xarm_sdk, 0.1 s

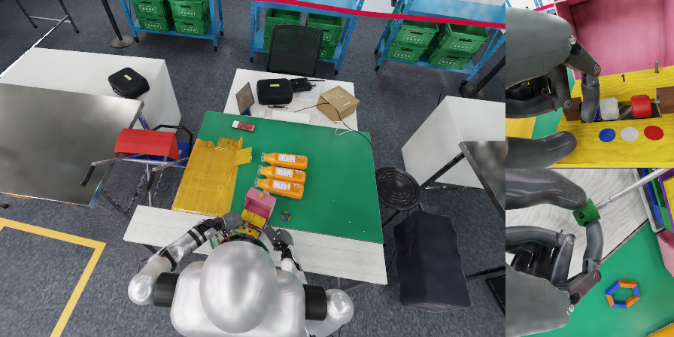R 335 -128 62, 34 57 -75, 93 -34 16, 13, tips 22 110 108, 9 126 137, -4 97 79, -24 102 82, -45 98 76. L 376 47 59, 17 -38 -91, -37 83 -41, 14, tips 6 -110 109, -3 -124 139, -11 -95 78, -31 -98 78, -52 -94 71. Camera -85 -23 1341, 54 2 -84, 8 -100 3
right.set_servo_cartesian([335.1, -128.1, 62.4, 168.3, -39.8, 77.1])
right.set_gripper_position(109)
right.move_thumb(21.7, 110.0, 107.6)
right.move_index(8.9, 126.3, 136.9)
right.move_middle(-4.2, 96.9, 78.6)
right.move_ring(-23.8, 102.0, 82.3)
right.move_little(-45.2, 98.5, 75.7)
left.set_servo_cartesian([376.4, 47.4, 59.3, -155.5, 0.1, -156.1])
left.set_gripper_position(111)
left.move_thumb(6.0, -110.1, 109.4)
left.move_index(-3.3, -124.2, 138.9)
left.move_middle(-11.4, -95.3, 77.7)
left.move_ring(-30.9, -98.3, 78.2)
left.move_little(-51.6, -94.1, 71.3)

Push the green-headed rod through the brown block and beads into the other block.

right.set_servo_cartesian([336.9, -122.9, 63.4, 168.2, -40.0, 77.2])
right.set_gripper_position(0)
right.move_thumb(21.7, 110.0, 107.7)
right.move_ring(-23.8, 102.0, 82.2)
left.set_servo_cartesian([374.4, 47.4, 57.1, -155.9, 0.0, -156.2])
left.set_gripper_position(102)
left.move_thumb(5.9, -110.0, 109.6)
